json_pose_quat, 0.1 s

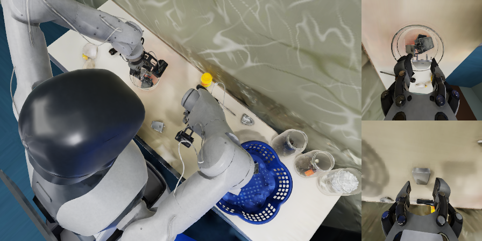R 383 -40 40, 0 0 -100, -23 97 0, 58. L 359 271 91, 2 -7 -100, -95 -32 0, 43. Camera 125 -229 1137, 19 21 -96, 73 -68 0
{"right": {"position": [0.383, -0.040, 0.040], "rotation": [0.001, -0.114, 0.993, -0.002], "gripper": 0.058}, "left": {"position": [0.359, 0.271, 0.091], "rotation": [0.023, 0.812, -0.582, 0.032], "gripper": 0.043}}

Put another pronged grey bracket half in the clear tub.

{"right": {"position": [0.382, -0.041, 0.029], "rotation": [0.000, -0.115, 0.993, -0.003], "gripper": 0.059}, "left": {"position": [0.358, 0.271, 0.081], "rotation": [0.023, 0.812, -0.582, 0.031], "gripper": 0.000}}
